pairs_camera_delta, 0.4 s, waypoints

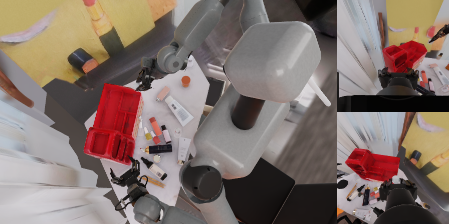R -141 -115 1229, -49 26 83, -4 -96 28, 34. L -210 218 1176, -50 -46 73, 78 -60 16, 89. Camera 1422, 0 -27 -96

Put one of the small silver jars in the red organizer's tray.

R: position x=-50 y=+20 z=-13 rotation rx=-0.1 ry=+0.5 rz=+3.0 grip=-34
